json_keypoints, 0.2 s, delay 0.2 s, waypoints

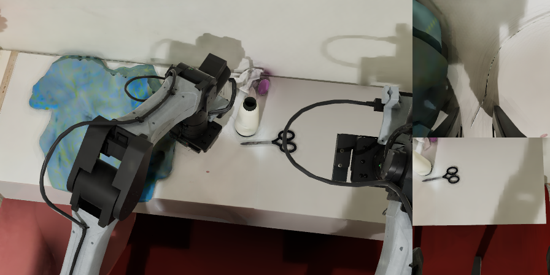R 272 -253 309, 48 1 -88, 0 -100 -1, 98. L 395 45 13, -2 1 -100, -45 -89 0, 25. Camera -58 -37 1024, 42 5 -90, 12 -99 0
{"right": {"points": [214.6, -254.9, 414.8, 271.6, -194.3, 310.0, 272.0, -312.5, 308.5]}, "left": {"points": [397.2, 43.6, 133.1, 384.8, 24.5, 13.1, 405.0, 65.0, 13.1]}}

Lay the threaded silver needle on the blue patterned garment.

{"left": {"points": [395.0, 44.1, 125.1, 384.8, 31.8, 5.2, 398.8, 59.1, 5.1]}}
